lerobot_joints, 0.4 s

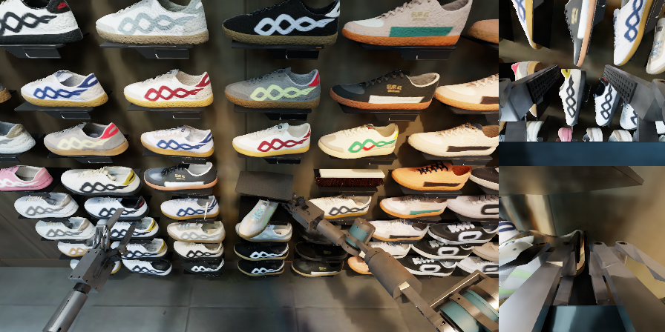R joints 138 -83 -129 -23 -27 -30 55, 730 -119 77, 81 56 -15, 57 -82 1, 5. L joints -65 -48 127 -99 112 48 -60, 514 393 177, 99 -12 -2, -4 -16 -99, 77. Torso joints 28. Base. Camera 51 -1 810, 75 0 -66, 0 -100 0
{"right_j1.pos": 137.9, "right_j2.pos": -82.7, "right_j3.pos": -129.2, "right_j4.pos": -23.4, "right_j5.pos": -27.3, "right_j6.pos": -29.6, "right_j7.pos": 54.8, "right_grip.pos": 6, "left_j1.pos": -65.1, "left_j2.pos": -48.1, "left_j3.pos": 127.2, "left_j4.pos": -99.0, "left_j5.pos": 112.2, "left_j6.pos": 48.1, "left_j7.pos": -59.8, "left_grip.pos": 82, "t1.pos": 27.7, "forward.pos": 0.0, "left.pos": 0.0, "turn_left.pos": 0.0}

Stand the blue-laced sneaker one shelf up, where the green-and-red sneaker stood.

{"right_j1.pos": 136.4, "right_j2.pos": -79.8, "right_j3.pos": -131.6, "right_j4.pos": -31.0, "right_j5.pos": -29.3, "right_j6.pos": -25.2, "right_j7.pos": 60.4, "right_grip.pos": 0, "left_j1.pos": -65.1, "left_j2.pos": -48.1, "left_j3.pos": 127.2, "left_j4.pos": -99.0, "left_j5.pos": 112.2, "left_j6.pos": 48.1, "left_j7.pos": -59.8, "left_grip.pos": 84, "t1.pos": 27.7, "forward.pos": 0.0, "left.pos": 0.0, "turn_left.pos": 0.0}
